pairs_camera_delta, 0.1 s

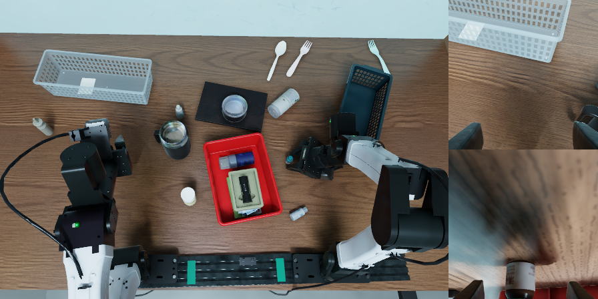R 202 34 918, -57 13 81, -29 89 -35, 44. L -259 -16 697, -16 -59 79, 98 -15 9, 50. Camera 891, 2 -36 -93

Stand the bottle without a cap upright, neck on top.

R: position x=+9 y=-16 z=-32 rotation rx=+2.7 ry=-0.4 rz=-1.5 grip=+1 | L: position x=+0 y=+0 z=+0 rotation rx=-0.1 ry=+0.0 rz=-0.1 grip=-1
